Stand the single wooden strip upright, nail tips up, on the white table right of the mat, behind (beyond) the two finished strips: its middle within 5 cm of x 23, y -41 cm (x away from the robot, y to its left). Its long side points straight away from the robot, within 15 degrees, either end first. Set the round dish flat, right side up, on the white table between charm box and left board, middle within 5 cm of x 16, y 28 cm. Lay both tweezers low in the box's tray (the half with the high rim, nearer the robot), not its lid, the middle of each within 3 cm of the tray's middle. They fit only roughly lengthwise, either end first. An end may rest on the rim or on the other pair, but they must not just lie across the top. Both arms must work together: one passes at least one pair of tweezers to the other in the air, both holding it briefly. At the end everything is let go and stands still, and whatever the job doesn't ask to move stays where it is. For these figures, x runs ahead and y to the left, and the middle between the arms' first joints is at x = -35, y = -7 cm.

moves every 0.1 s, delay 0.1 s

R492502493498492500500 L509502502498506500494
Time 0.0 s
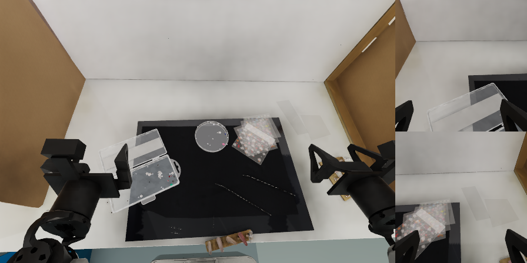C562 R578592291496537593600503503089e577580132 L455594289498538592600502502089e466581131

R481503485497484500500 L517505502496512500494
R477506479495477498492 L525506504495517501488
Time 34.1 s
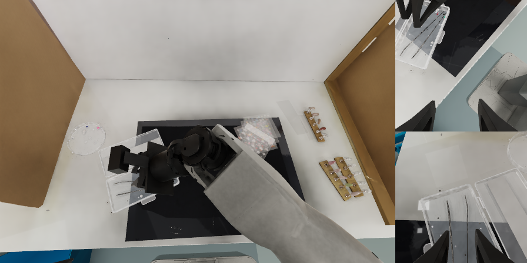C562 R468611277429570494492501600032e582587205 L457596235549576542567499425043e450563105

R501478502501500500511
R502493502
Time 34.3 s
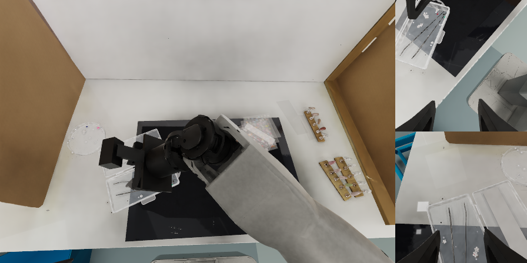C562 R467604277429570494492500600046e583587206 L457596235549576542567499425043e450563105

R502501502
R503501502
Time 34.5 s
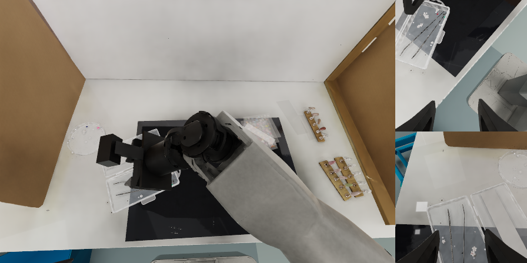C562 R467602278429570495492499600047e583586207 L457596235549576542567499425043e450563105

R502501501
hold
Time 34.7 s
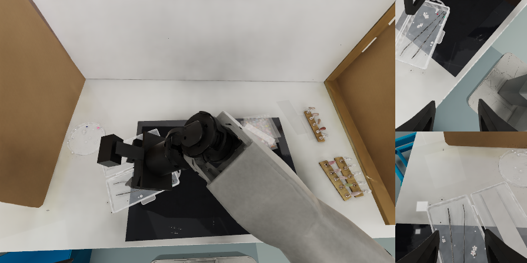C562 R467603278429570495492499600047e583586207 L457596235549576542567499425043e450563105

hold
hold
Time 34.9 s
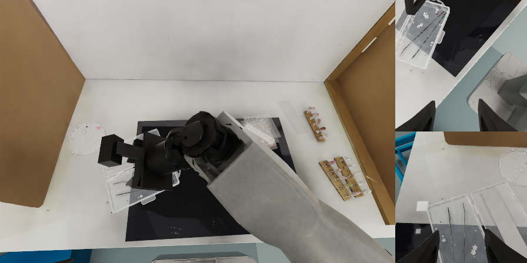C562 R468603278429570495492500600047e583586207 L457596235549576542567499425043e450563105

hold
hold
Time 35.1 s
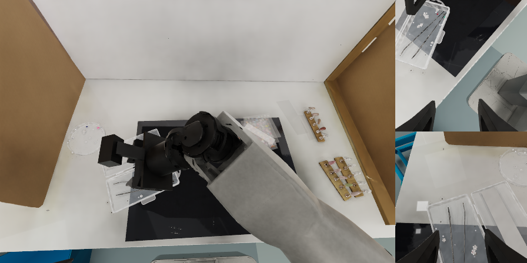C562 R468603277429570495492500600047e583586207 L457596235549576542567499425043e450563105

hold
hold
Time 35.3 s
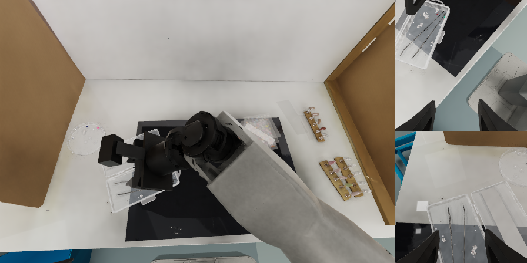C562 R468603278429570495492500600047e583586207 L457596235549576542567499425043e450563105

hold
hold
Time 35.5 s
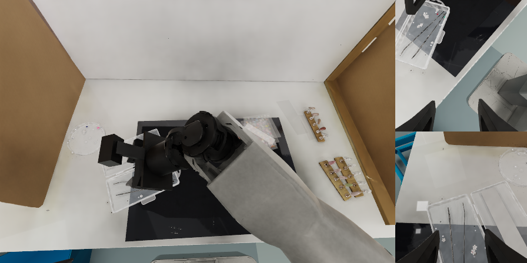C562 R468603278429570495492500600047e583586207 L457596235549576542567499425043e450563105

hold
hold
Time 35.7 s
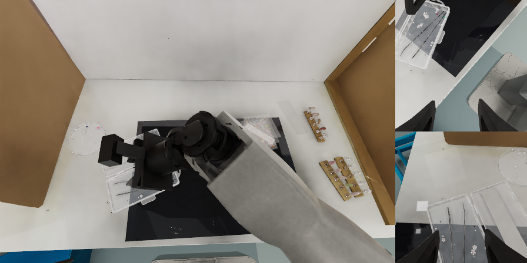C562 R468603278429570495492500600047e583586207 L457596235549576542567499425043e450563105

hold
hold
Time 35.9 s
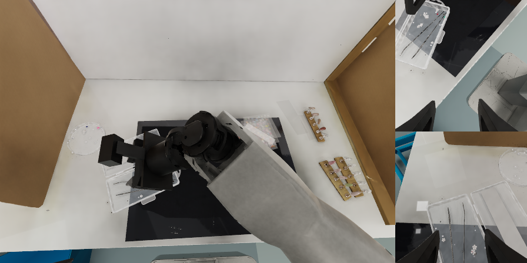C562 R468603278429570495492500600047e583586207 L457596235549576542567499425043e450563105

done
